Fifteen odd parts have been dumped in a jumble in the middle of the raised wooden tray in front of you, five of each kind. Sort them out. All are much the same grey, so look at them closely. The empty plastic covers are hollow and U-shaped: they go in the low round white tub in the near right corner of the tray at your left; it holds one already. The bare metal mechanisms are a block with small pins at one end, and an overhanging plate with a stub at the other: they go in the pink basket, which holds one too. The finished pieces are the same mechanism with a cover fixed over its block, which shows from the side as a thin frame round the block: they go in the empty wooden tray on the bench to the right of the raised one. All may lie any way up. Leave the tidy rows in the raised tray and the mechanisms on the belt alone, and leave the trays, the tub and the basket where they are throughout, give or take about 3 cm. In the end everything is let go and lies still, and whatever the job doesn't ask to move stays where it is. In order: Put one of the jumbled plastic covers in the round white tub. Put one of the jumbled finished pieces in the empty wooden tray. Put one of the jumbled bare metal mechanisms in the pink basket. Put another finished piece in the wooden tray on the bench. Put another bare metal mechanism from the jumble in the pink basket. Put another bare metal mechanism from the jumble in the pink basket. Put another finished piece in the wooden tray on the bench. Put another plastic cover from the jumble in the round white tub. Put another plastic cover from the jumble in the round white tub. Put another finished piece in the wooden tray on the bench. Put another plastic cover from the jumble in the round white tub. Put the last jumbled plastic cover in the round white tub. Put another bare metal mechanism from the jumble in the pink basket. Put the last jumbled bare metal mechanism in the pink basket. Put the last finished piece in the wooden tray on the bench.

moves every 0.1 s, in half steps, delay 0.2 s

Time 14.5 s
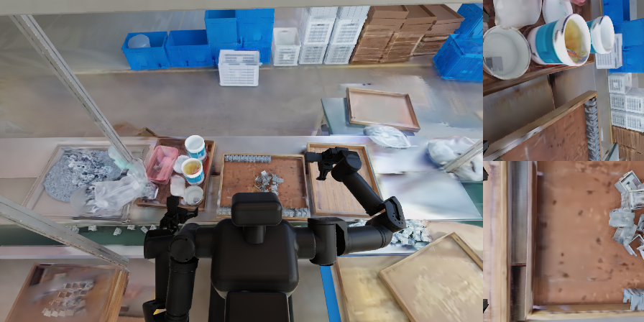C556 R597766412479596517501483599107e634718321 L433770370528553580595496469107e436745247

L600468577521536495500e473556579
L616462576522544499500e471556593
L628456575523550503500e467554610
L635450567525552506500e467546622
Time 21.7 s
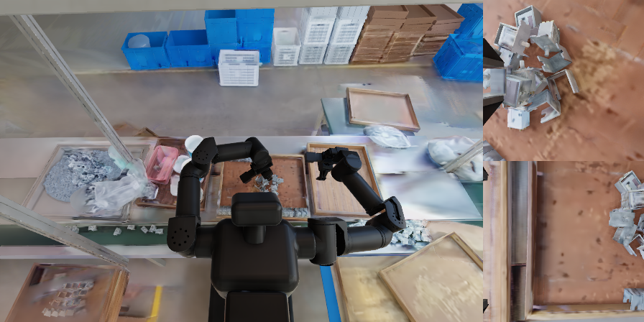C556 R597766412479596517501483599107e634718321 L535777410524595518451496587030e458691375

L501472504
L500470502
L482454503500492500490
L464440501500484500490
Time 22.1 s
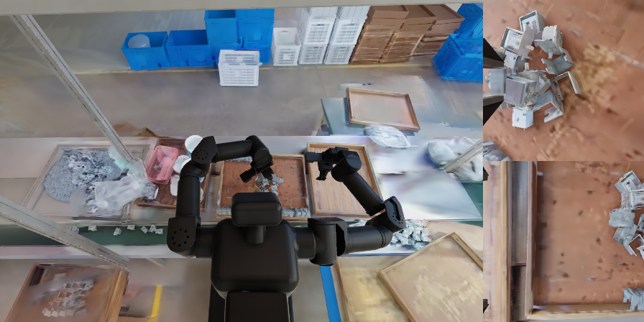C556 R597766412479596517501483599107e634718321 L535773409524596517451497587030e456689375

L450444503502480500490e445484498
L447456499502480502490e443490496
L469478498500490500490
L492490501
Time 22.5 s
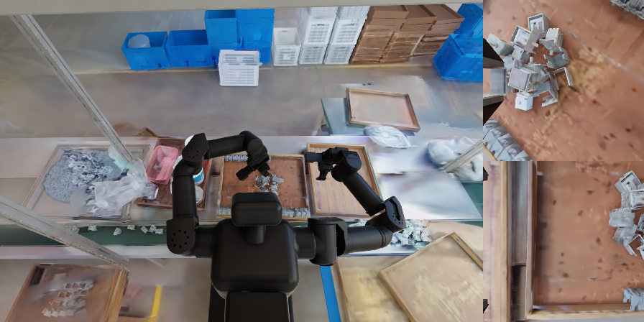C556 R597766412479596517501483599107e634718321 L525763409520596520440496580030e450686375

hold
hold
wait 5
L493500505500498500490e496500499
L470500516502492500490e477500497
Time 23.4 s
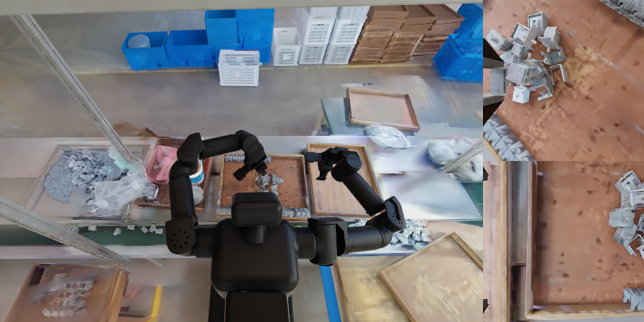C556 R597766412479596517501483599107e634718321 L524761409521596520439496579030e446686374

L438502529502484500490e452498493
L404504538502476502490e430498488
L379506542504470501490e412500478
L358508539504464499490e396500468
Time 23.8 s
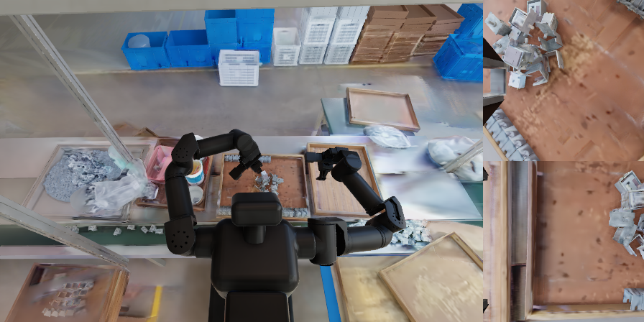C556 R597766412479596517501483599107e634718321 L513761414518595524431495573030e437685372

L341510529502460500490e387502456
L329512517500458498490e385506442
L326514501499454496490e385508428
L328516484499452496490e389512417
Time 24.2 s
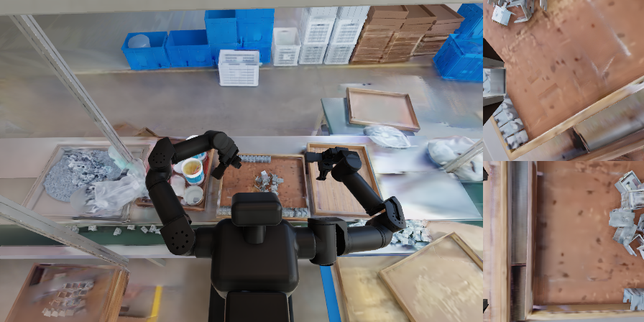C556 R597766412479596517501483599107e634718321 L481763421512595530414495551030e416686363

L336520469497454496490e400516407
L352522457497456496490e413518403
L369522446497458494490e425520402
L390520441495462493490e440520404
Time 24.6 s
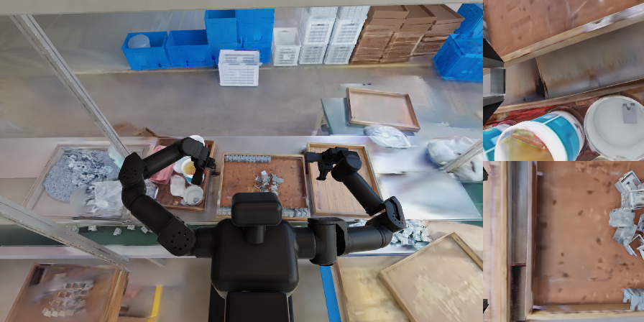C556 R597766412479596517501483599107e634718321 L447766417504594533402497519030e395689346

L411520442495466493490e454520416
L432518449497472494490e467516428
L454514460497480496490e478512445
L476508475497490496490e490508469
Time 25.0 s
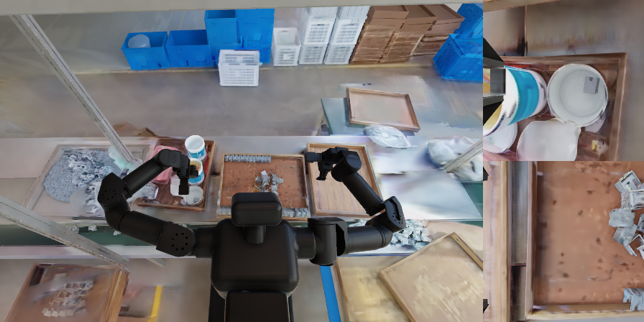C556 R597766412479596517501483599107e634718321 L428770405500595531400502494030e384692329

L492504489e496504488
L499504496
hold
hold
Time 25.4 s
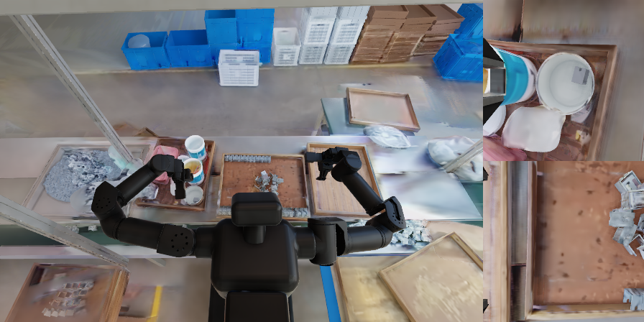C556 R597766412479596517501483599107e634718321 L424770403500595531401504490030e382694324

hold
L500514498
L500526500
L500532498
L501532496
L500532498
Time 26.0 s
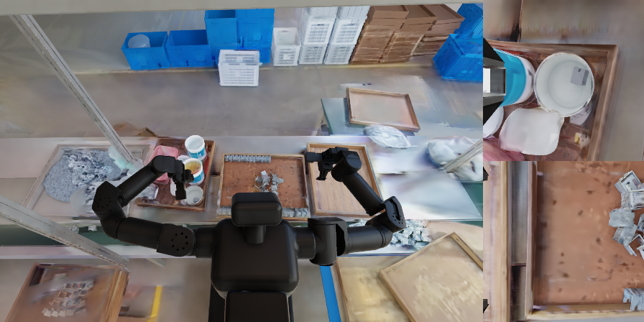C556 R597766412479596517501483599107e634718321 L425774403501595531401504490030e382694324

L500534498
L500534498
L499528496
L499528496
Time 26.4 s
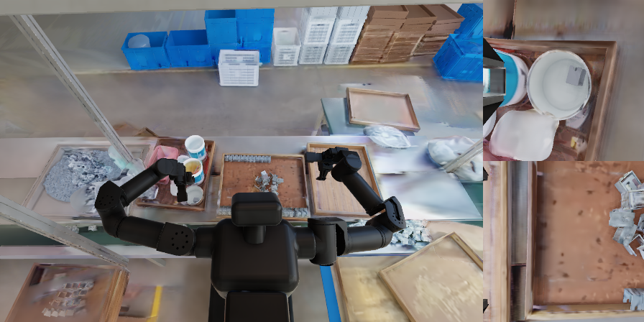C556 R597766412479596517501483599107e634718321 L425780403501595531401504490030e383695325

L500532498
L499534496
L499534496
L500532498
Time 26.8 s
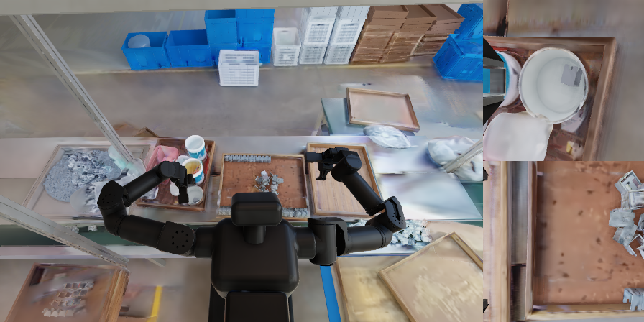C556 R597766412479596517501483599107e634718321 L425785403501595531401504490030e383696327

L500532498
L500534498
L499530496
L499528496
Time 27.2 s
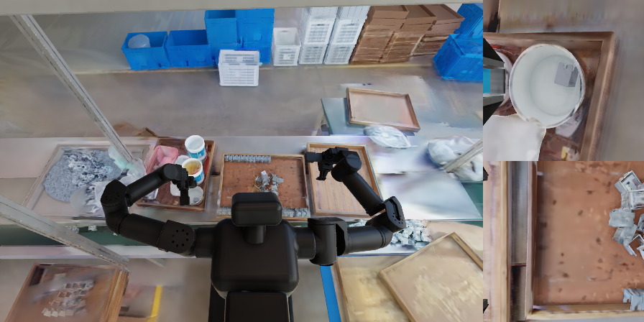C556 R597766412479596517501483599107e634718321 L425791403501595531401504490030e384698329

L500530498
L499534496
L499534496
L499534496
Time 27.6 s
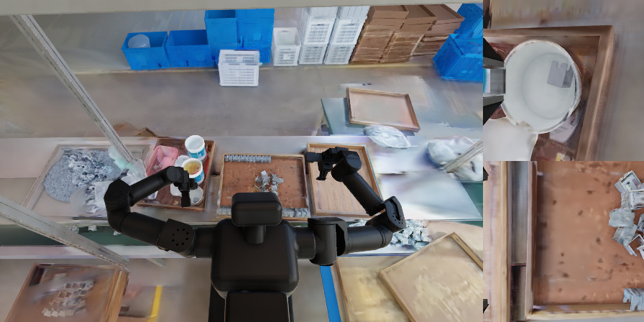C556 R597766412479596517501483599107e634718321 L425797403501595531401504490030e385699330

L497532496
L497532496
L499528496
L499530496
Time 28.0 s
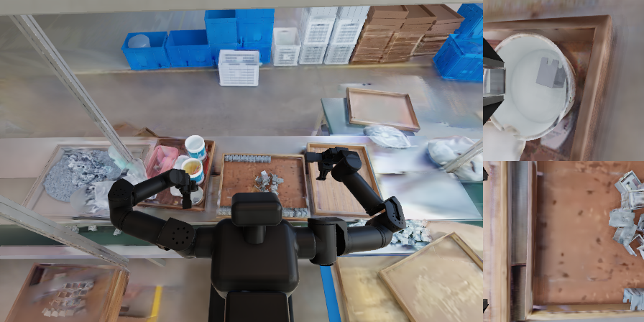C556 R597766412479596517501483599107e634718321 L425803403501595531401504489030e386701333

L500532498
L499534496
L499528496
L497526496
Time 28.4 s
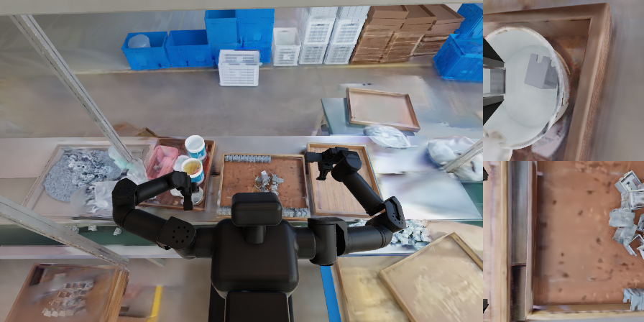C556 R597766412479596517501483599107e634718321 L426808404501595531401504489030e387702335

L498524498
L497518496500500502514
L499510496500500502510
L499506496498500500507
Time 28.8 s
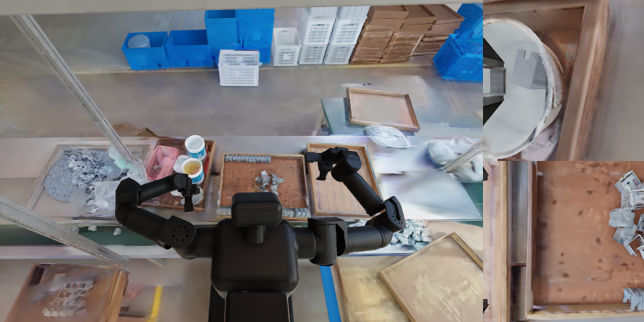C556 R597766412479596517501483599107e634718321 L426812404500595531401504489032e388704336

L499504496
L499474492
L500444486
L499434496
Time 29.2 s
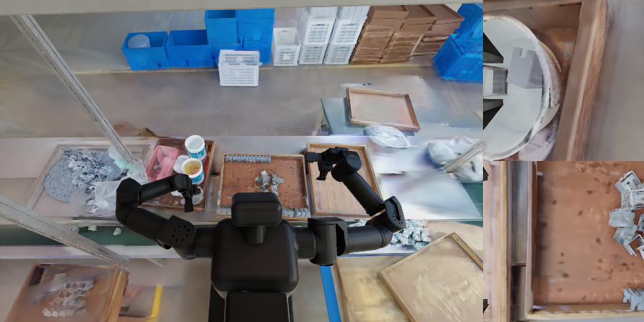C556 R597766412479596517501483599107e634718321 L425811402500596530401503490039e388703335

L503442504
L527432506491506509500
L554416508482512517500
L572402520482516517500
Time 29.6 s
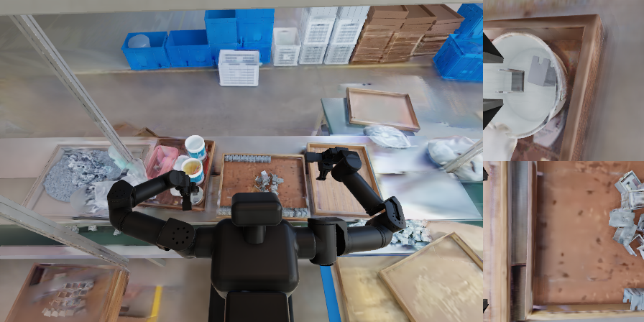C556 R597766412479596517501483599107e634718321 L426799400497597525401499490039e387699334

L565406517480516517500
L563408515480516517500
L563408515481514519500
L536446513490508512500
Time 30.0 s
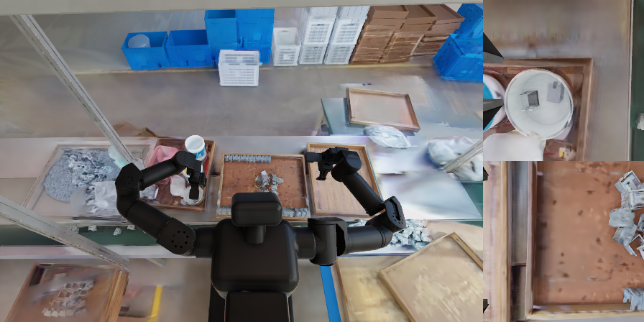C556 R597766412479596517501483599107e634718321 L441780401487599510401487502039e394692346

L510482511
L496500501
hold
hold
